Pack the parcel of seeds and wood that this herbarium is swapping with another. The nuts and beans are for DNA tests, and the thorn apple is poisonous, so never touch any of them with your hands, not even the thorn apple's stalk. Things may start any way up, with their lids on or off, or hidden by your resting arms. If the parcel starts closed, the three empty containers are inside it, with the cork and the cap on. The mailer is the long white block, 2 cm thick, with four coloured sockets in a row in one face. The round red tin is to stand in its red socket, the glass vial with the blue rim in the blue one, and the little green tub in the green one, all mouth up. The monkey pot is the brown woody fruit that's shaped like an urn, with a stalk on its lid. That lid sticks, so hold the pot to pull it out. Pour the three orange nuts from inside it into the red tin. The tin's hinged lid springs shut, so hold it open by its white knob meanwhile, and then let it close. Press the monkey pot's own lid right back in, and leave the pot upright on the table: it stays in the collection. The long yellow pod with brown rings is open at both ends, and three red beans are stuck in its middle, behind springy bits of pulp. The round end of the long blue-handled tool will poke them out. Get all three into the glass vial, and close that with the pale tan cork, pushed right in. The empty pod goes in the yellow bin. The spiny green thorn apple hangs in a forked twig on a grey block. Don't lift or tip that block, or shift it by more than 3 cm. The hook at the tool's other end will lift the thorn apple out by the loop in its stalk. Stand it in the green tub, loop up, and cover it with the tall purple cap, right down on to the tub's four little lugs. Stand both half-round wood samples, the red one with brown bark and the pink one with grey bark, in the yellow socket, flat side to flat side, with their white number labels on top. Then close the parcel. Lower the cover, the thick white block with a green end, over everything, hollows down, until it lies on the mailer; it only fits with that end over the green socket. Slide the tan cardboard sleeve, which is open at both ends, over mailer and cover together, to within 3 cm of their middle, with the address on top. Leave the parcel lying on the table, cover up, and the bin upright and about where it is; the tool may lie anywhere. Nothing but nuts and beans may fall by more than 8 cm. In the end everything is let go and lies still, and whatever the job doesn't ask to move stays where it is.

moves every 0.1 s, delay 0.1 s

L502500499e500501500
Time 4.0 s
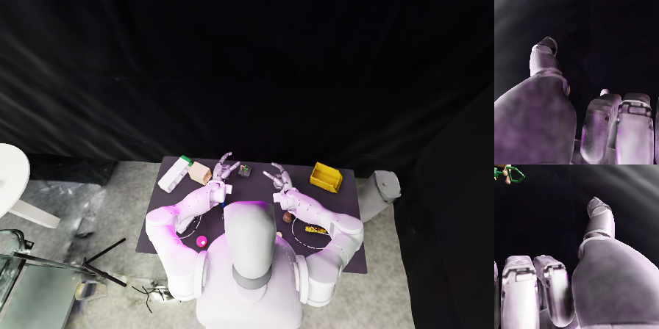C560 R522799413413505549456448427096e596755315 L478790423586488549461546580096e404754326

L506501495500502499500e500503498
L512501490499504498500e500507496
L517502486499506497500e501510493
L521502481499507497500e501513491
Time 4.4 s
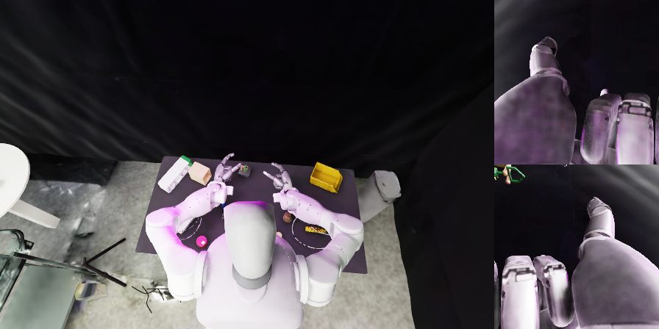C560 R522799413413505549456448427096e596755315 L482790421588487545465547581096e404756324

L524501477499508496500e501516489
L525500475500509496500e501518486
L524499472500510496500e501520483
L522497471500510497500e501520480
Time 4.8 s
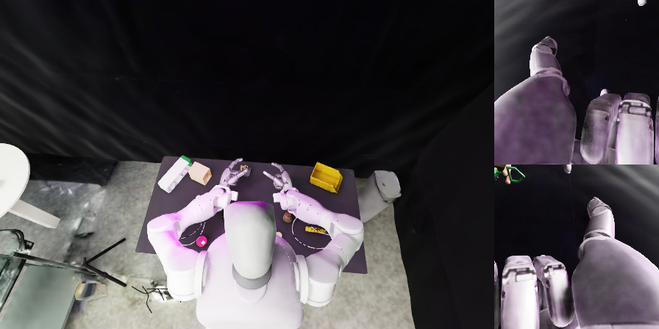C560 R522799413413505549456448427096e596755315 L493789409593481532481549585096e404764318

L519496470501509498500e501521478
L514496470502508499500e501521475
L509497472503507500500e501521472
L503499474503506502500e501520469
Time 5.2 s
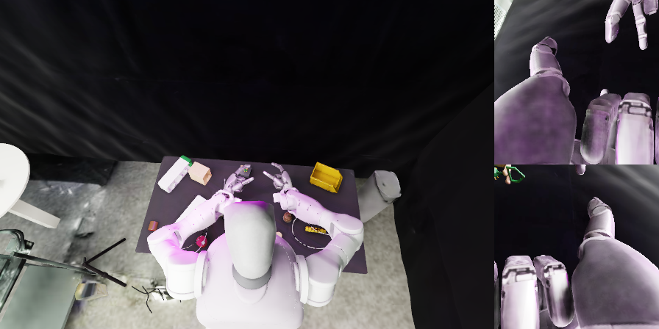C560 R522799413413505549456448427096e596755315 L499787398596479521491546588096e404771309

L497502475503504505500e500519466
L491505478504502508500e500516464
L485509481504500510500e500514462
L477514484503498512500e500511460
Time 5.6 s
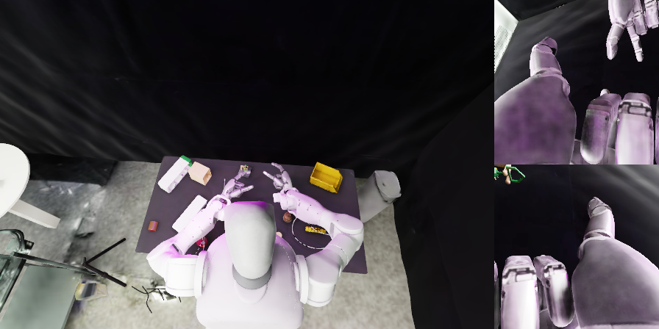C560 R522799413413505549456448427096e596755315 L497788389598487515492540591096e405779295

L470519485502497515500e499508459
L464523487501495519500e499505459
L458528487499494521500e499502459
L451530487498493522500e499499459
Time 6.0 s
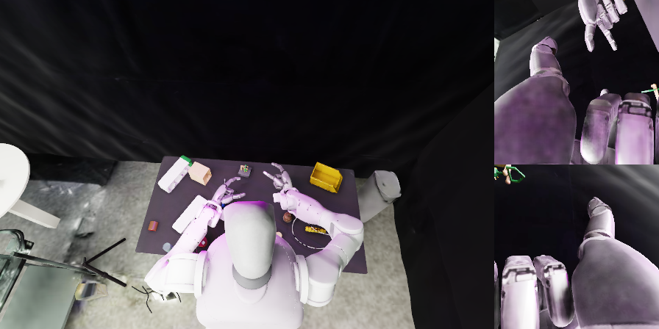C560 R522799413413505549456448427096e596755315 L483796383597512520477533592096e405782278

L445532487498491524500e499497460
L440532485497490525500e499494462
L437530483495491526500e499492464
L436526481494491525500e500490467
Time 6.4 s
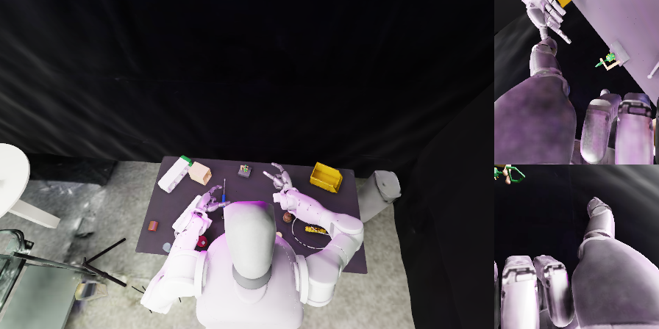C560 R522799413413505549456448427096e596755315 L459809377583547531455524586096e404780261

L436522480494490524500e500489469
L437518479494490524500e499488472
L440513478494491522500e499488475
L447509479495493519500e500489479
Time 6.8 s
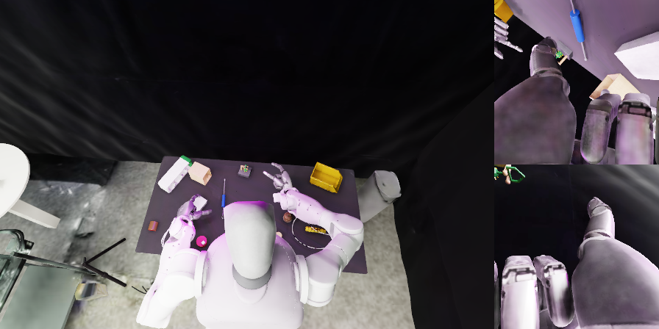C560 R522799413413505549456448427096e596755315 L432817368555576535437511577096e404776249

L455506481495494517500e500490483
L463503484496495513500e500492487
L474501488497496509500e500494490
L485500493498497506500e500496495
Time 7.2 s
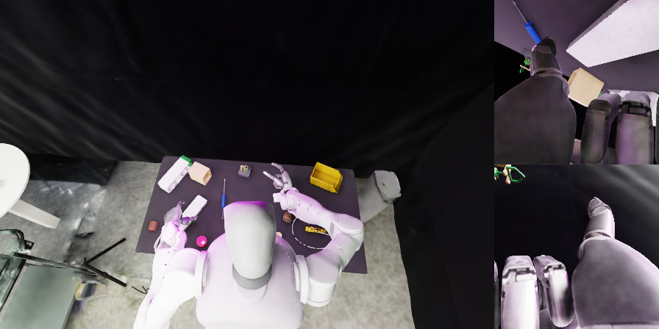C560 R522799413413505549456448427096e596755315 L414819361534588533429501571096e404772242

L494500498e500499498
hold
hold
hold
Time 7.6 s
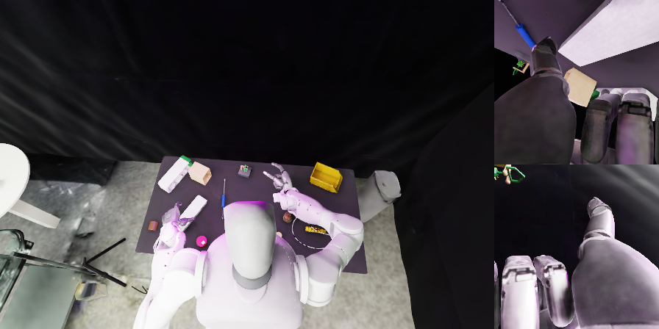C560 R522799413413505549456448427096e596755315 L411819360530589533428499569096e404771241

hold
R500499500e501500500
R501494499503498499500e503499498
R503488498506495497500e505497496
R504484496508493496500e508495495
R505481494509491495500e510494493
R506478492511489493500e512493491
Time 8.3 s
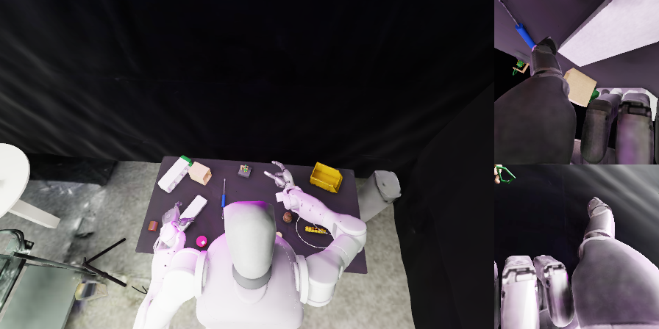C560 R523794411409504542460458419096e598754314 L411819360530589533428499569096e404771241

R507478489512488491500e513492489
R508479485512487489500e514491488
R510482482512486487500e515489486
R513486479512485485500e515489485
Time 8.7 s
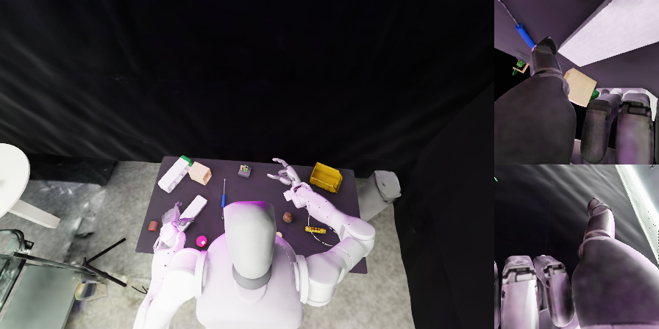C560 R525785406404512525473478406096e604750309 L411819360530589533428499569096e404771241

R515490477511485483500e515488484
R518495476510485481500e515487483
R521501476508486479500e514487483
R525505476507487477500e513488482
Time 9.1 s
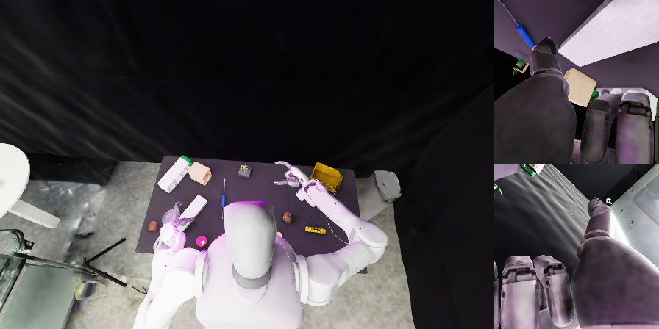C560 R532782395407536506493499400096e610745302 L411819360530589533428499569096e404771241

R530509477505488476500e512488482
R534512479504490476500e511488482
R536512482503492477500e510488483
R538512483502493478500e508489484
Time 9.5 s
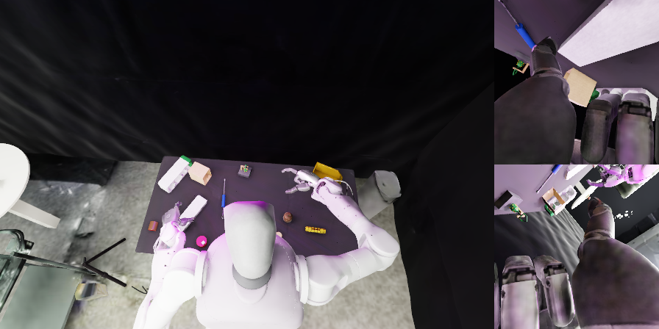C560 R545787385425566495512506401096e615740295 L411819360530589533428499569096e404771241

R538511485501495479500e507490484
R537509487500497480500e506491486
R533507490500498483500e505492488
R528505492499498487500e503494491
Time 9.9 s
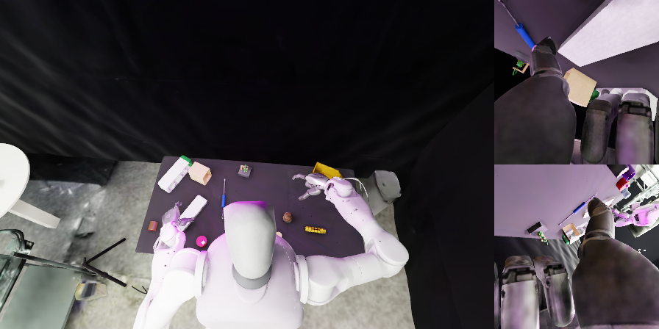C560 R560792379449586492520502402096e618736289 L411819360530589533428499569096e404771241

R521503494499499490500e502496494
R512501497500500494500e501497496
R504500499e501499498
hold
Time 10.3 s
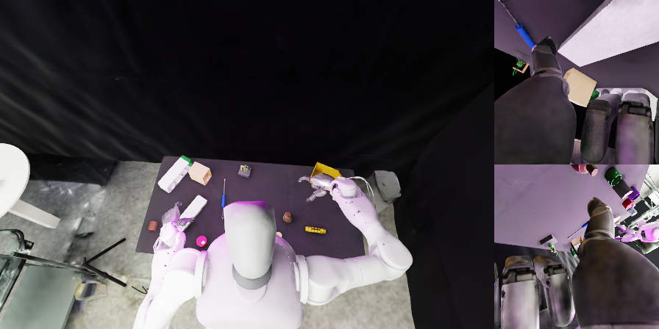C560 R568793377460591491521499402096e619734286 L411819360530589533428499569096e404771241

hold
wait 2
L499515501500499499500e502503502
L497543502500498499500e507510508
L499547502501498500500e508512509
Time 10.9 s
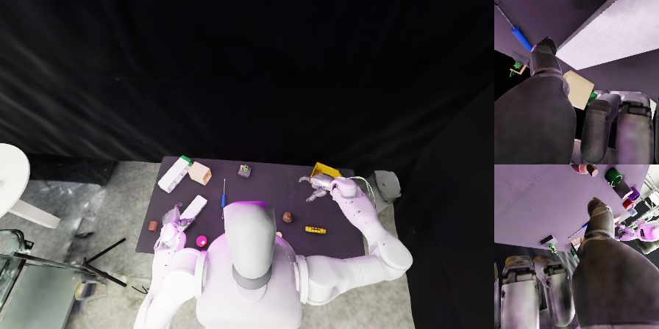C560 R568793377461591491521499402096e619734286 L411825360530589533427499568096e405772242

L501523501e504506505
L501504501
hold
hold
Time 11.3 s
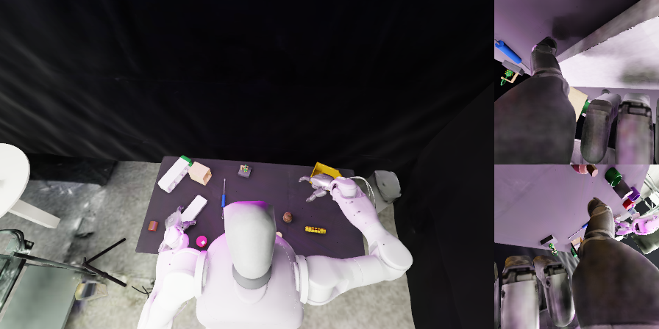C560 R568793377461591491521499402096e619734286 L411834360529589534426499567096e407774244

hold
L500500500500500500460
L500500500500500500460
L500500500500500500477
L500500500500500500487
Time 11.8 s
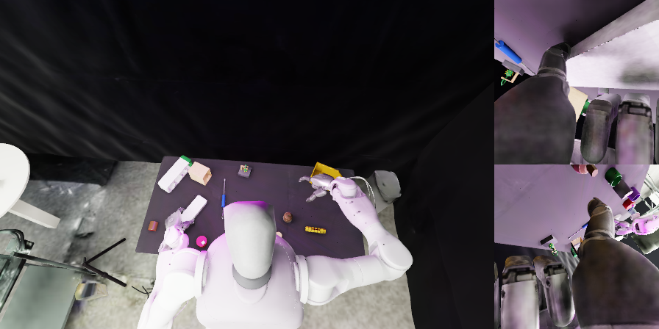C560 R568793377461591491521499402096e619734286 L411834360529589534426499567064e406774244

L500500500500500500487
L500500500500500500487
L500477500500505500490
L500455500500510500490
L500470500500507500490
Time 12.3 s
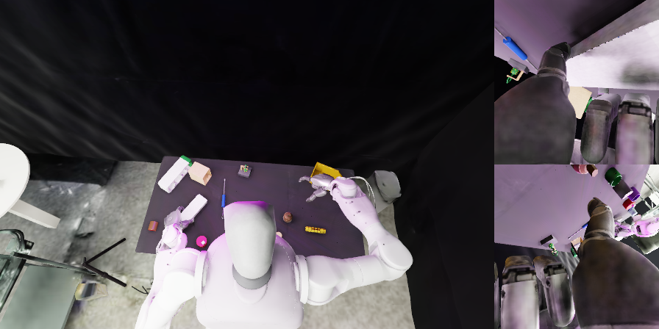C560 R568793377461591491521499402096e619734286 L411827360531589533430499571064e405773243

L500494499
hold
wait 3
L508500503501501497490e501503502
L531501512504504489490e505509508
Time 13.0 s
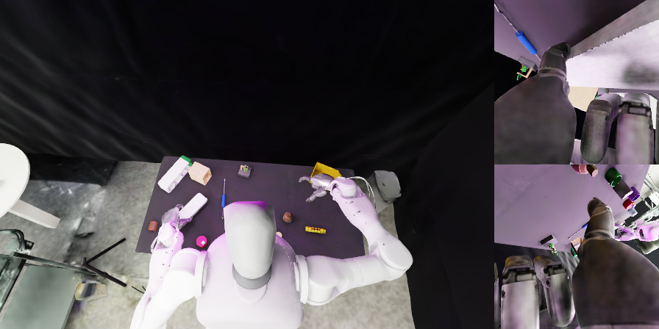C560 R568793377461591491521499402096e619734286 L411822360533589531433499574064e403771243

L560497522509508478490e511518516
L583488530513511470490e516524524
L597475534516512465490e519526531
L602460533519513462490e522526537
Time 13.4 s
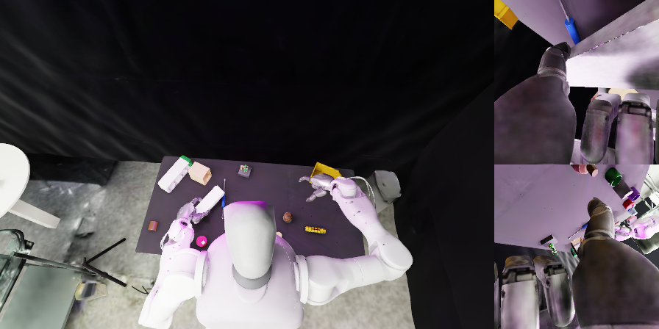C560 R568793377461591491521499402096e619734286 L440819370566565537445509583064e407778251

L600448529520513463490e523524541
L591442522519512466490e523519543
L577443515518510470490e522514542
L561450509515508476490e519510537
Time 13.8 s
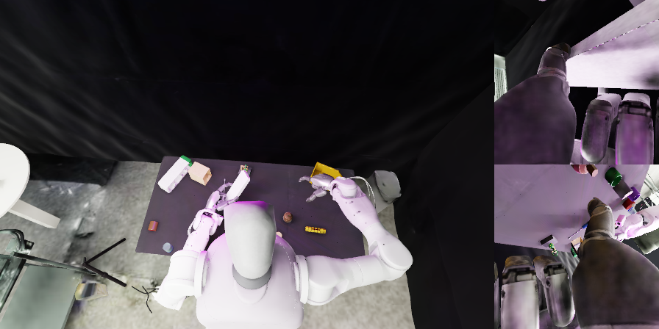C560 R568793377461591491521499402096e619734286 L480798382594511533466507594064e416787267

L544461504511506483490e515506529
L525477502506503490490e509503517
L509492501502501496490e504501507
L502498500
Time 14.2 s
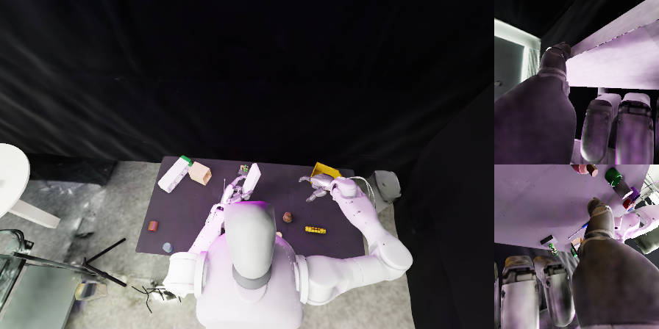C560 R568793377461591491521499402096e619735286 L496785384596486526474501597064e421789278

hold
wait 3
R494500502500499502500e499503503
R476500506498498508500e495511512
R451499509495496516500e489521522
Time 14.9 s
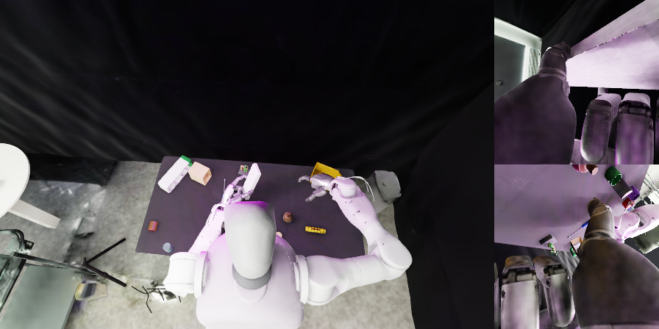C560 R565793378458590490522499402096e618737288 L496784383596486526474501597064e422790278

R431496510493495524500e482532529
R419492510491495531500e475542530
R414487507489496537500e466550528
R417481504486498541500e459555521
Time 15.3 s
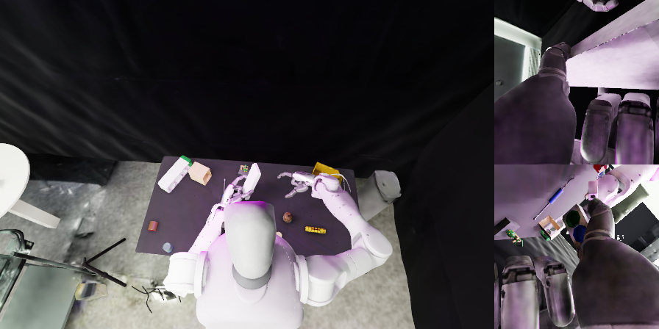C560 R536790382428566477529498404096e609751298 L496784383596486526474501597064e422790278

R428478503484500543500e453556512
R443478504484502543500e450553503
R460481505485503540500e451546496
R476487505486504534500e456537492
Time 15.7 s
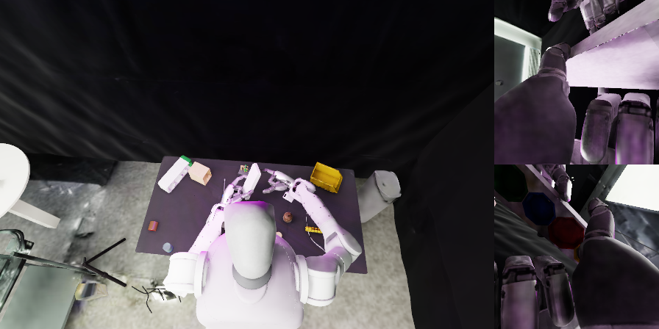C560 R509780384405505470530493405096e591772302 L496784383596486526474501597064e422790278

R487492504488504526500e466526490
R494497503493503516500e480514493
R498499502498501506500e492505498
hold
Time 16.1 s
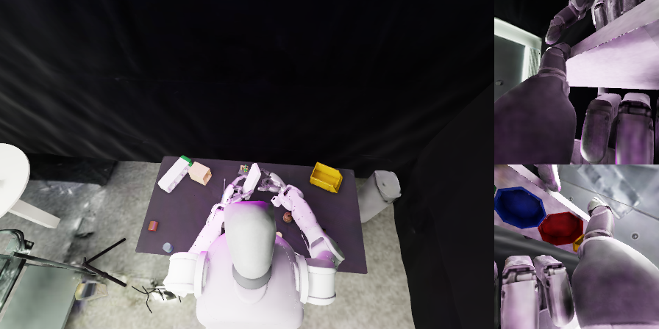C560 R504778386407471476528489405096e578782300 L496784383596486526474501597064e422790278

hold
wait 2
R496497499e499501499
R487493498e496503498
R485493498499500501500e495503499
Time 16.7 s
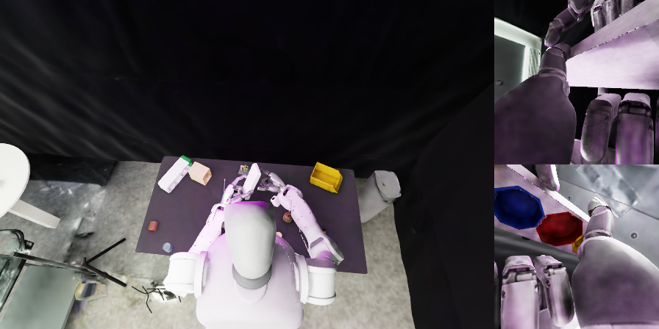C560 R503776385408470476528489405096e578783299 L496784383596486526474501597064e422790278

R492497499e498501499
hold
hold
hold
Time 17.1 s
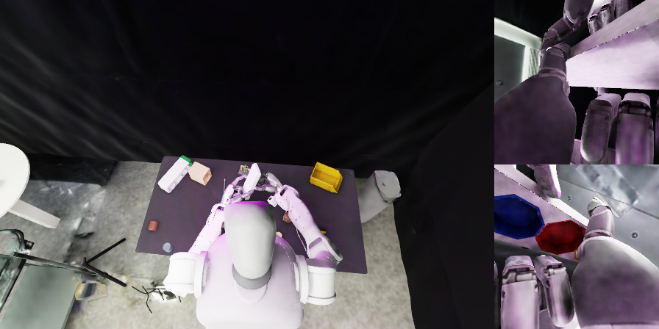C560 R500775385408470476529489405096e576783299 L496784383596486526474501597064e422790278

hold
R500500500500500500460
R500500500500500500460
R500500500500500500477
R500500500500501499489
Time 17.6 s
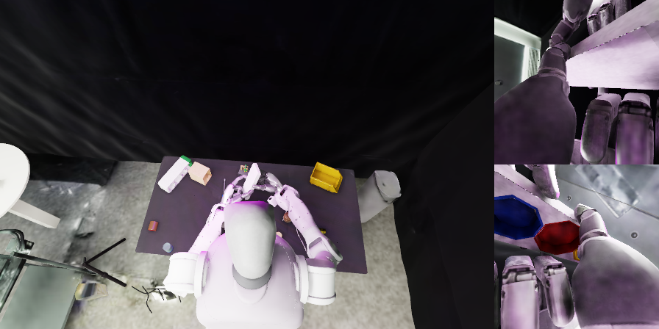C560 R500775385408469476529489405062e576783299 L496784384596486526474501597064e422790278

R500500500500501499489
R500500501500500500489
hold
hold
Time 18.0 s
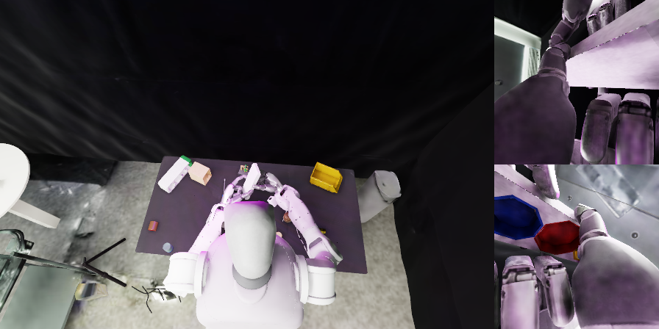C560 R500775385408470476529489405062e577783299 L496784384596486526474501597064e422790278

hold
hold
L500500500500501500521
L500500500500501500521
L501499499500500500513
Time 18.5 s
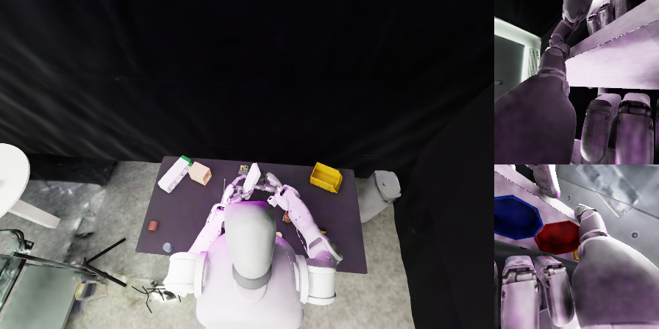C560 R500775385408470476528489405062e576783299 L496784384596486525474501597072e422790278

hold
hold
hold
L480505496e488496493
L445511488e467488481
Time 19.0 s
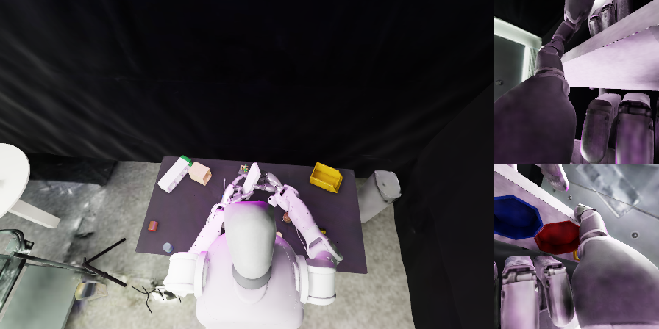C560 R500775385408470476528489405062e577783299 L493785383596485525474501597079e419788277

L440509485e463485479
L471504492e482491489
L495501498
hold
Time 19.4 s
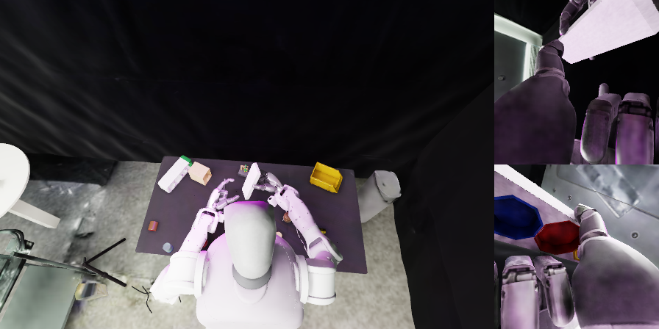C560 R500775385408470476528489405062e577783299 L478787379596486526474501597079e411785271

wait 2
L493500501e500500498
L475500503e499499494
L456501504e498498489
L446501502e498498488
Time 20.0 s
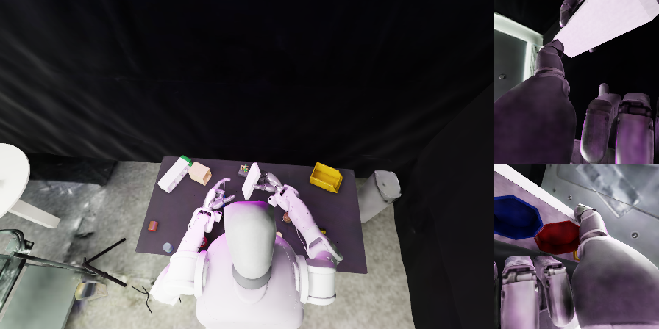C560 R500775385408470476528489405062e577783299 L471787380596486525474501597079e410785270

L449501498e498498488
L466500497e498498492
L487500498e499499497
L497500499
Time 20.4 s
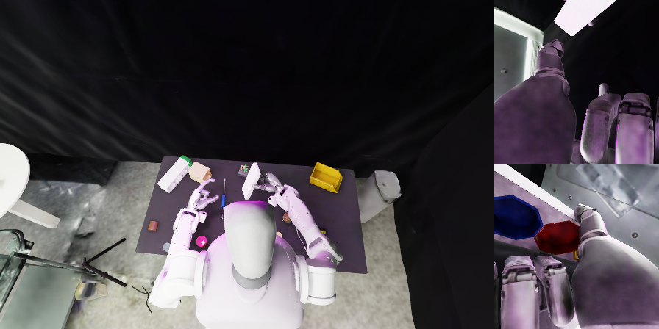C560 R500775385408470476528489405062e577783299 L454787379596486526474501597079e410784266

hold
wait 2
R496502498500499498490e501500500
R486505492501495492490e502498503
R474511485502491483490e503495507
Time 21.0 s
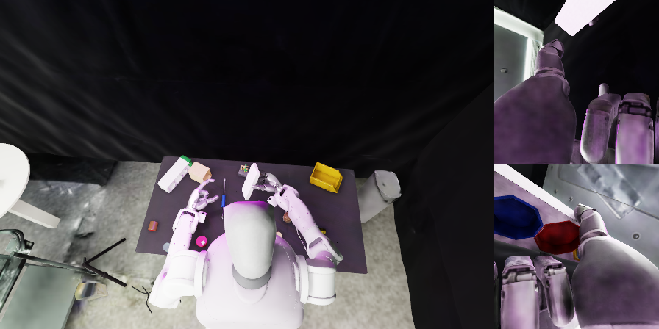C560 R498776384407473474530488405062e577783300 L453787379596486526474501597079e410784266

R467519480504488475490e504493510
R467528476506486469490e505490513
R472536474508486463490e506488515
R483542477511488459490e507487515
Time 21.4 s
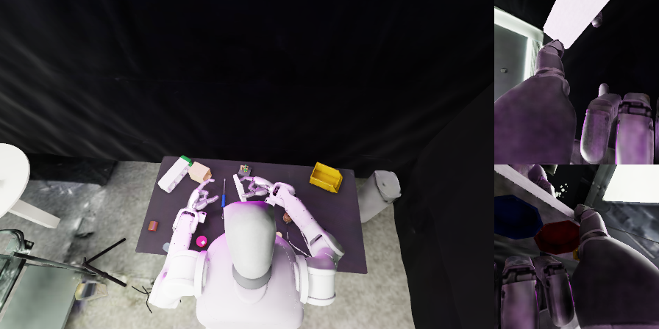C560 R485786375411514457540480411062e579780304 L453787379596486526474501597079e410784266

R497545484514490456490e507486515
R510544494517493456490e507485515
R522537504520497458490e508484514
R530526513522499460490e508484513
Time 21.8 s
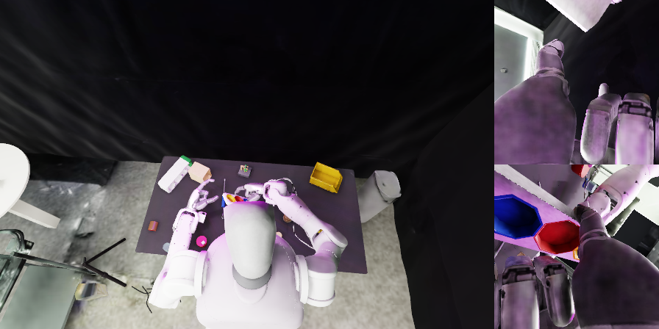C560 R485805369446573458536475410062e581774310 L453787379596486526474501597079e410784266

R534515519522501464490e506485512
R533504522521502470490e506487509
R528497520519502477490e505489507
R521494516515502484490e504492505
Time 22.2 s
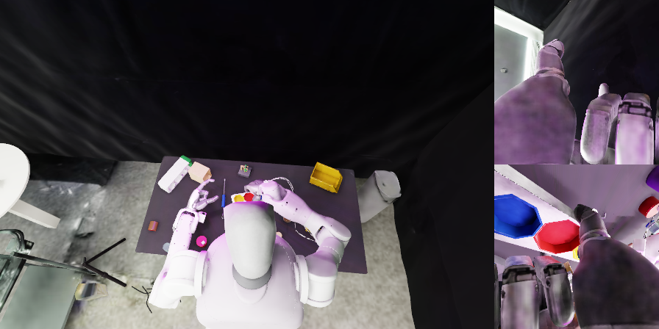C560 R498811377490599488526491404062e584768315 L453787379596486526474501597079e410784266

R512496509508502491490e502495503
R504498503503501497490e500498502
hold
hold
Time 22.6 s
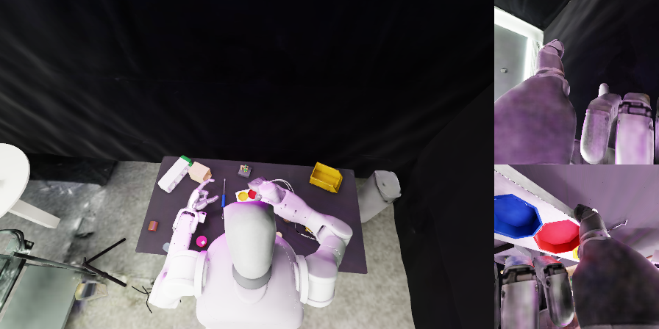C560 R503810381501600499523499403062e585766316 L453787379596486526474501597079e410784266

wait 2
R499521502e496506498
R499559502e489517491
R500567497e488519489
R500534495e494510494
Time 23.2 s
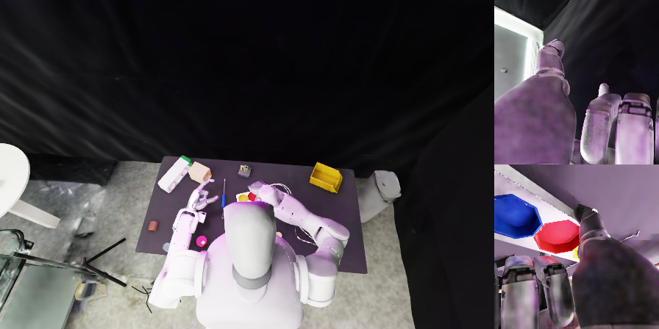C560 R503825382501600499523499403062e583769314 L453787379596486526474501597079e410784266

R499506499
hold
hold
hold
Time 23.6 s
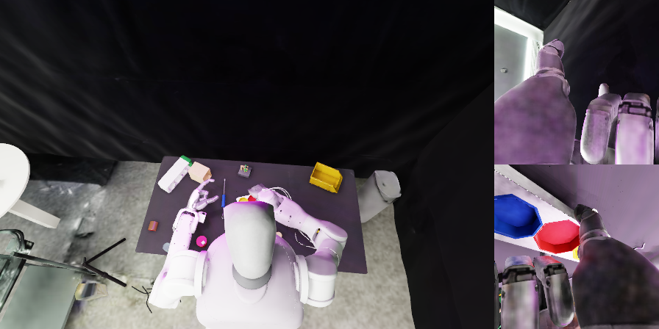C560 R503830381501600499523499403062e582772313 L453787379596486526474501597079e410784266

R500501500
R500503500
R499504500
R499504499
R499504499
R499505499e496507495
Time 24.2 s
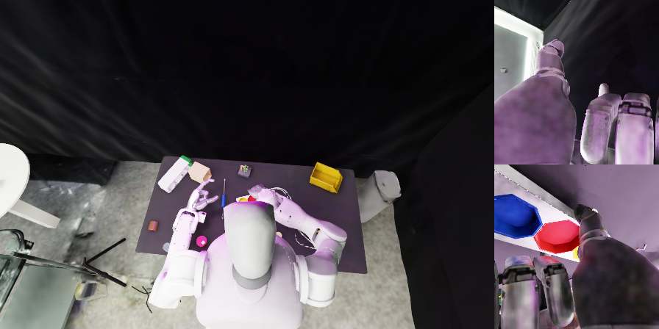C560 R503832381501600499523499403062e581772312 L453787379596486526474501597079e410784266

R499504499e495508494
R500502499
hold
hold
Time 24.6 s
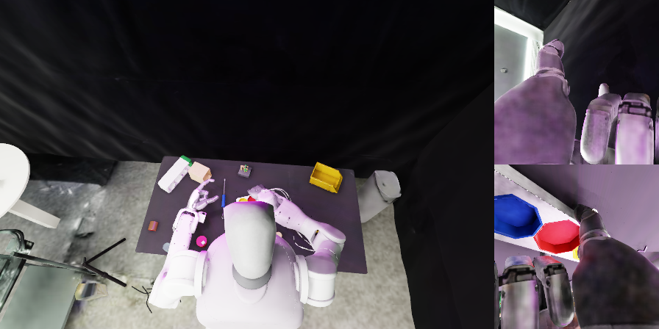C560 R502833381501600499523499403062e580774311 L453787379596486526474501597079e410784266

hold
R500500500500499500515
R500500500500499500515
R500500500500500500509
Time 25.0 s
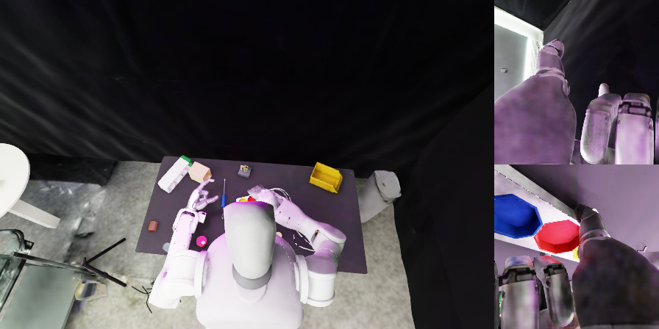C560 R502833381501600499524499403066e581774311 L453787379596486526474501597079e410784266

hold
R510481500499500503500
R519461500498500507500
R532458501498501511500e531490482
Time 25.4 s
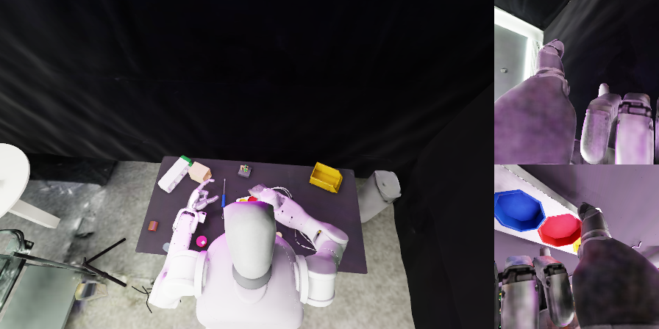C560 R505827380498600498524498403070e584772310 L453787379596486526474501597079e410784266

R538463500497501514500e535489476
R542466499497501515500
R542464500498501515500
R524480499498501508500
